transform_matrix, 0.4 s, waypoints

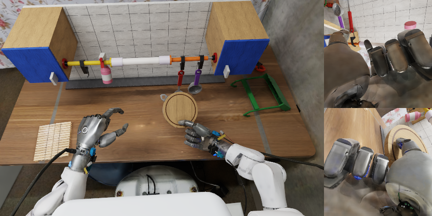R 391 -103 185, 32 91 25, -35 -14 93, 8, tips -39 -157 235, -39 -173 237, -19 -147 138, 2 -149 134, 22 -156 126. L 378 107 250, 58 -60 -56, 81 31 50, 35, tips -74 145 226, -73 191 227, -35 155 128, -17 158 123, 1 165 116. Camera 19 -17 903, 52 -2 -85, -5 -100 0
right matrix: -0.882 -0.348 0.317 0.391 0.382 -0.137 0.914 -0.103 -0.275 0.928 0.254 0.185; gripper: 0.008; thumb: -0.039 -0.157 0.235; index: -0.039 -0.173 0.237; middle: -0.019 -0.147 0.138; ring: 0.002 -0.149 0.134; little: 0.022 -0.156 0.126
left matrix: 0.128 0.807 0.576 0.378 0.743 0.307 -0.595 0.107 -0.657 0.504 -0.560 0.250; gripper: 0.035; thumb: -0.074 0.145 0.226; index: -0.073 0.191 0.227; middle: -0.035 0.155 0.128; ring: -0.017 0.158 0.123; little: 0.001 0.165 0.116

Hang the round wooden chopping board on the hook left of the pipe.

right matrix: -0.863 -0.385 0.327 0.414 0.425 -0.206 0.881 -0.040 -0.272 0.900 0.341 0.210; gripper: 0.000; ring: 0.002 -0.150 0.134
left matrix: 0.024 0.842 0.538 0.376 0.628 0.406 -0.663 0.101 -0.777 0.354 -0.520 0.250; gripper: 0.038; index: -0.073 0.190 0.227
